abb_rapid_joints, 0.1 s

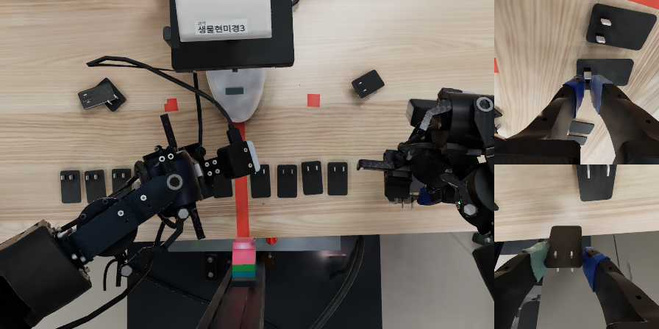R joints 7 36 -22 78 42 -18 -88, 141 -227 57, -39 4 -92, -11 -99 1, 29. L joints -18 -23 61 88 -12 -15 72, 182 76 30, 8 4 -100, -96 -26 -9, 6. Camera 154 -29 714, 6 3 -100, -2 -100 -3
T_ROB_R: MoveAbsJ [7.1,35.6,-21.8,78.4,42.3,-18.3,-87.7], vmax, fine, tool0;
T_ROB_R: g_MoveTo 29.0;
T_ROB_L: MoveAbsJ [-18.1,-23.2,61.4,88.2,-11.8,-14.9,72.5], vmax, fine, tool0;
T_ROB_L: g_MoveTo 5.5;

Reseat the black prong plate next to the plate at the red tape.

T_ROB_R: MoveAbsJ [29.0,29.6,-43.5,50.7,51.0,-11.5,-89.3], vmax, fine, tool0;
T_ROB_R: g_MoveTo 24.4;
T_ROB_L: MoveAbsJ [-18.9,-25.1,59.5,95.2,-15.0,-15.6,78.2], vmax, fine, tool0;
T_ROB_L: g_MoveTo 1.4;
